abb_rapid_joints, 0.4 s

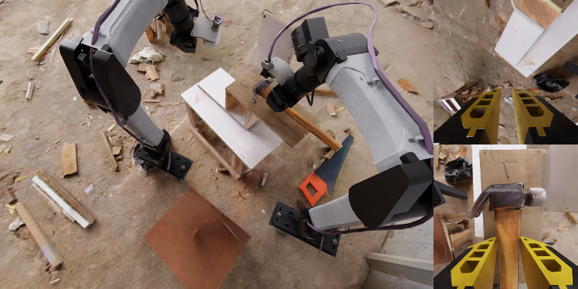R joints 38 94 90 -69 -10 -30, 265 -26 197, 13 32 -94, 93 -36 1, 33. L joints 3 87 92 -76 1 79, 320 280 236, 33 0 -94, -92 -24 -32, 18. Camera -120 -33 692, 34 19 -92, 44 -90 -3
T_ROB_R: MoveAbsJ [37.7,93.8,90.5,-69.2,-9.5,-30.0], vmax, fine, tool0;
T_ROB_R: g_MoveTo 33.0;
T_ROB_L: MoveAbsJ [3.1,86.6,92.1,-76.4,1.0,79.1], vmax, fine, tool0;
T_ROB_L: g_MoveTo 17.6;

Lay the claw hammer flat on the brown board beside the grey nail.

T_ROB_R: MoveAbsJ [36.1,93.4,89.0,-64.9,-13.9,-32.2], vmax, fine, tool0;
T_ROB_R: g_MoveTo 0.0;
T_ROB_L: g_MoveTo 17.7;
